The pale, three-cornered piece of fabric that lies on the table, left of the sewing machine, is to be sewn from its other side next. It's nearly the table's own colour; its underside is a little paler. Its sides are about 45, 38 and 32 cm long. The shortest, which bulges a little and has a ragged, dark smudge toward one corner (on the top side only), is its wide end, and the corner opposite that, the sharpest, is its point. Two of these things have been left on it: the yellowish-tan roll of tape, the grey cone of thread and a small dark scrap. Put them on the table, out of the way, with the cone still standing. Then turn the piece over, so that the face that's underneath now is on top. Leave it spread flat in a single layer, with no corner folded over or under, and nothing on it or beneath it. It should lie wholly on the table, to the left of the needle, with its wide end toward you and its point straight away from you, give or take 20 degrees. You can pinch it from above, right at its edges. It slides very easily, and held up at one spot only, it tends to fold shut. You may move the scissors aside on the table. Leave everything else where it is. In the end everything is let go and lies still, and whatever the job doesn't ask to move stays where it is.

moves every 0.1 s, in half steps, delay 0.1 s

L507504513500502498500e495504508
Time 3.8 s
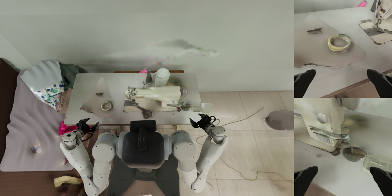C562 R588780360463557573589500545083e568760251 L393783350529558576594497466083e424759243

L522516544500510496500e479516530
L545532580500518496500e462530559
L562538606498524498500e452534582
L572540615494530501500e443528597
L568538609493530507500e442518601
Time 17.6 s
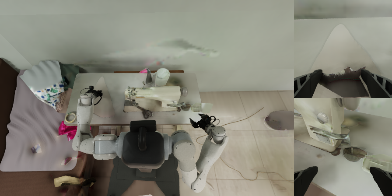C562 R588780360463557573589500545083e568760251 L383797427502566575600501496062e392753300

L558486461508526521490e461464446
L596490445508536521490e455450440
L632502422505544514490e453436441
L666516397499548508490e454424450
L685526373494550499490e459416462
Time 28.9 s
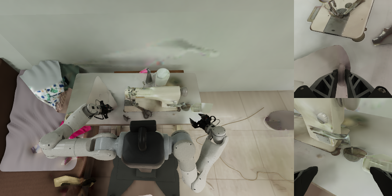C562 R588780360463557573589500545083e568760251 L423795384546578542539525411009e373709289

L522450590515464447492e505546511
L517440600515464447492e506546519
L512434606515464445492e509546529
L506428611515464443492e513544537
L499426614515464445492e514540545
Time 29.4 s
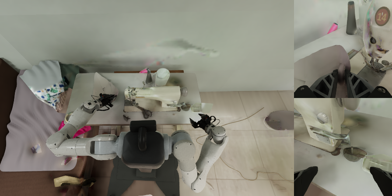C562 R588780360463557573589500545083e568760251 L429780409559542568574505433009e374721293

L493426616513464447492e517534554
L489426616511464449492e521526560
L483426613509464451492e522518566
L480428611506466452492e526508571
L476430606506468458492e527496573
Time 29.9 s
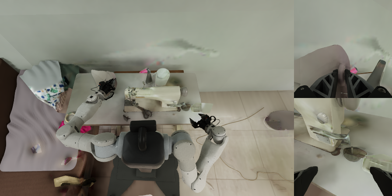C562 R588780360463557573589500545083e568760251 L428760439545507589586470458009e380728308

L474432602506468462492e529486573
L473432596503470466492e530476571
L472432588501472470492e530468567
L467428579501470472492e530460561
L467428569502472476492e531456557
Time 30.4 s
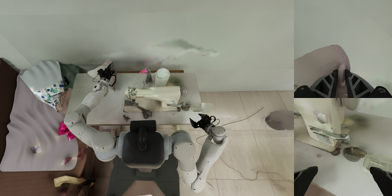C562 R588780360463557573589500545083e568760251 L422742464519493598580442481009e387724327

L466426559502474480492e529452551
L463426551502474482492e528450543
L464426543503476486492e529450537
L467430533503478488492e525454530
L468434525503480488492e522458522
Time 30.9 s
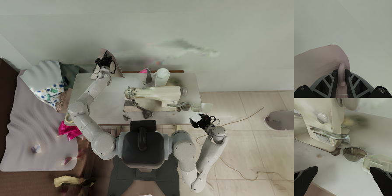C562 R588780360463557573589500545083e568760251 L414723477495490599571429497009e395711339

L472442519503484490492e518462518
L475454514503486494492e515470513
L479468508500490496492e511478507
L490484503500494496492e506488505
L494494501e502496502
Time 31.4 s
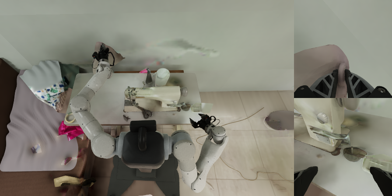C562 R588780360463557573589500545083e568760251 L408711481482489598566425503009e399703343

hold
L496502500
L496504500
L498504500
hold
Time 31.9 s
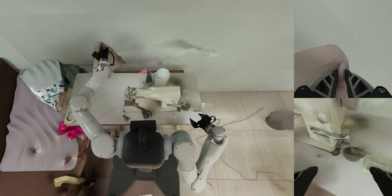C562 R588780360463557573589500545083e568760251 L408710481482488598566425503009e399703343

hold
hold
hold
hold
hold
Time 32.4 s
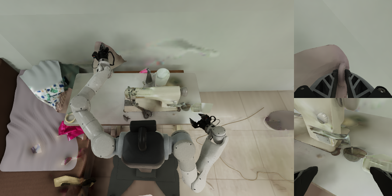C562 R588780360463557573589500545083e568760251 L408710481481489598565425504009e399703343

hold
hold
hold
hold
L498488500
L498476500
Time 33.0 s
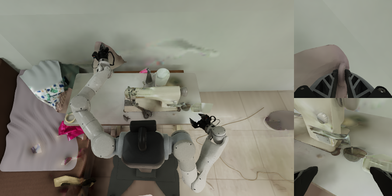C562 R588780360463557573589500545083e568760251 L408710481481489598565424504009e399703343

L500466500
L504476500
L502476500
L502472500
L502466500
